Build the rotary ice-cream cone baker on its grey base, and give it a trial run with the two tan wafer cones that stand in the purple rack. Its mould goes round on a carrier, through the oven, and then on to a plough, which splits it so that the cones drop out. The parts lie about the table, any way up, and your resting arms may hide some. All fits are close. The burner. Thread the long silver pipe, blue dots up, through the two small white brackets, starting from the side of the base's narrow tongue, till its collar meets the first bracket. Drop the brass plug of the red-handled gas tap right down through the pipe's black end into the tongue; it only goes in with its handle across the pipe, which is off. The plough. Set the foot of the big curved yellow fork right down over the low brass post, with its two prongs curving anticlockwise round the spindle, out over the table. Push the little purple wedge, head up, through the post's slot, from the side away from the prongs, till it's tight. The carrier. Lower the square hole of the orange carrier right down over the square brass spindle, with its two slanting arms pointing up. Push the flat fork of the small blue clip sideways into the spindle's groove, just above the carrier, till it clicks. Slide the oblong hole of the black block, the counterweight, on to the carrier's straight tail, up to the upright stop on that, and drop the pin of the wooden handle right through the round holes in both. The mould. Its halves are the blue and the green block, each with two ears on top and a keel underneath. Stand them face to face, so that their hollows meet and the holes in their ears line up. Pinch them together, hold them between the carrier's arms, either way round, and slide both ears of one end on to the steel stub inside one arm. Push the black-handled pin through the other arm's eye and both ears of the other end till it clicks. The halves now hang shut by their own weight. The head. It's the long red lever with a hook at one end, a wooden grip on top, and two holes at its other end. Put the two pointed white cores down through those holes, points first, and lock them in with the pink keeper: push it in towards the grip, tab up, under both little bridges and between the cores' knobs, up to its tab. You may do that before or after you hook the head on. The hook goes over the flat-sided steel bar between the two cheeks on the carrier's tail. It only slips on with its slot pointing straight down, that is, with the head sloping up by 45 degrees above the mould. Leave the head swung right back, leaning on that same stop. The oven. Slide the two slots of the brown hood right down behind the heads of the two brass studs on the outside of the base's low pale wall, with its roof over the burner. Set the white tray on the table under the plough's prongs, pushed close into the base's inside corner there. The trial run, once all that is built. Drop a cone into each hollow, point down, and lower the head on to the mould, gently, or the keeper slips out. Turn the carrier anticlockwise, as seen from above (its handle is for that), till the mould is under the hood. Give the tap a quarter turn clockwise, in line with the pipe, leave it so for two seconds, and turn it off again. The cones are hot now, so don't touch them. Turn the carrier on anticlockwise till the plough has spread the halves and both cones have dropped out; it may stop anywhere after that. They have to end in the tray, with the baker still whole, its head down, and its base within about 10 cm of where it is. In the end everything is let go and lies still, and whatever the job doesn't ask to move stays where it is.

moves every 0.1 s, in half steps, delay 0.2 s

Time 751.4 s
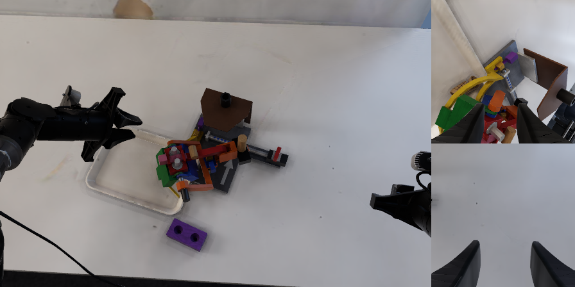C564 R577659305509581559599500485041 L452679346563570534544432559028

R502496500 L494538458468476470500
R502496500 L500544456466480472500
R502496500 L506534464473486477500
R502496500 L508528464477488481500
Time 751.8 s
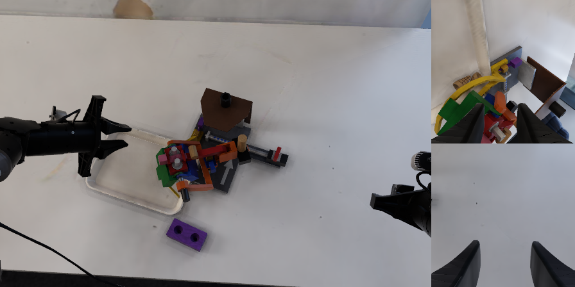C564 R577659305509581559599500485041 L447685342567566534524437574028

R502496500 L510524465479490483500
R502496500 L510522467479492483500
L512520469481492483500
L513508477487496487500
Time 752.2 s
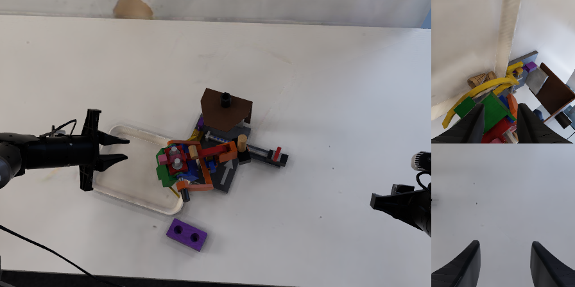C564 R577659305509580559599500485041 L446690338568566532515445582028

L515506479489496487500
L515504479489496487500
L515506477489496487500
L515506477489496489500
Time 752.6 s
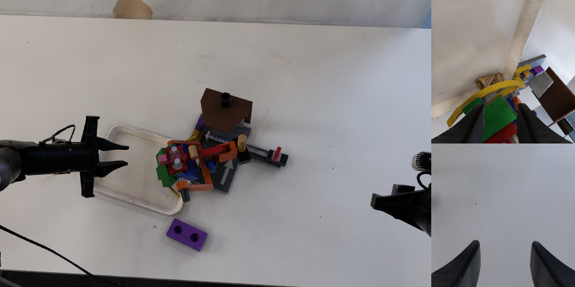C564 R578659305509580559599500485041 L446693336569565531510449585028

L515504477489496489500
L515504477489496489500
L513502481491498488500
L515498485493500490500
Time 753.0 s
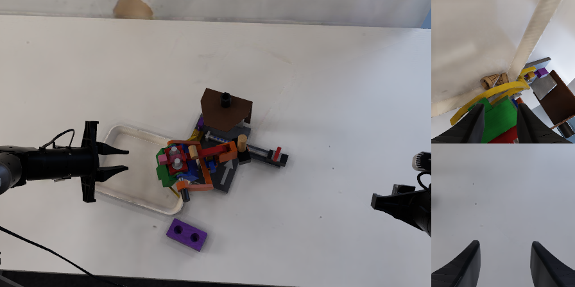C564 R578659305509580559599500485041 L446695334570565531506452588028

L515494487496502492500
L517494489496502492500
L517492489498502492500
L517492489498502492500
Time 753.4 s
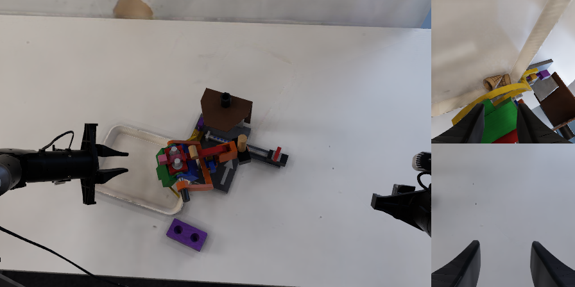C564 R578659305509580559599500485041 L445695334570564530504453588028

L515492489498502492500
L517492487498502492500
L517492489498502492500
L517492489498502492500
L515492487498502492500
L515492487498502492500
L517492487498502492500
L517494487498502492500
L517494487498502492500
L517492489498502492500
L517492489498502494500
L517492489498502494500
L515492489498502492500
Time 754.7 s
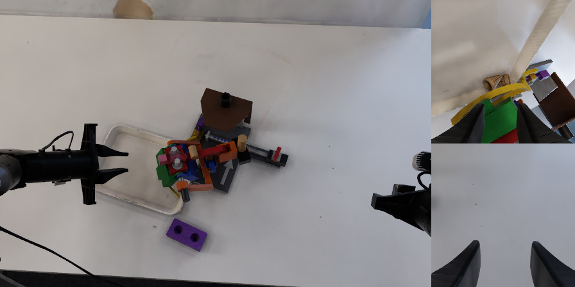C564 R578659305509580559599500485041 L445695334570564531504453588028

L515492489498502494500
L515492489498502494500
L515492489498502492500
L515492489498502494500
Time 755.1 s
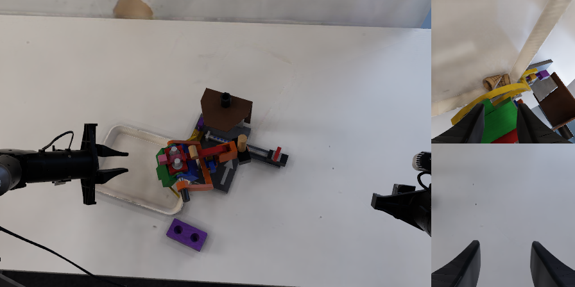C564 R578659305509580559599500485041 L445695334570564531504453588028

L515492489498502494500
L515492489498502492500
L515492489498502494500
L517492487498504494500
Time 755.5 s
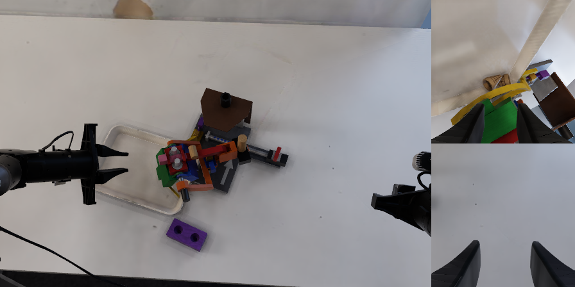C564 R578659305509580559599500485041 L445695334570564531504453588028

L517492489498502492500
L515492489498502494500
L515492489498502494500
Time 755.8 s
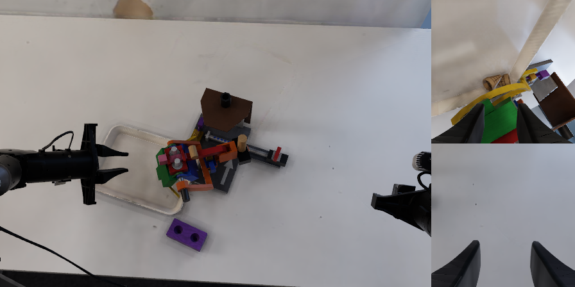C564 R578659305509580559599500485041 L445695334570564531504453588028

L515492489498502492500
L515492489498502494500
L515492487498502494500
L515492489498502492500
L515492489498502494500
L517492489498502494500
L517492489498502492500
L515492489498502494500
L515492489498502494500
L515494489498502492500
L515492489498502494500
L515492487498502494500
L515492489498502492500
L515492489498502494500
L517492489498502494500
L517492489498502492500
L515492489498502494500
L515492489498502494500
L515492489498502492500
L515492489498502494500
L515492489498502494500
L515492489498502492500
L515492489498502494500
done
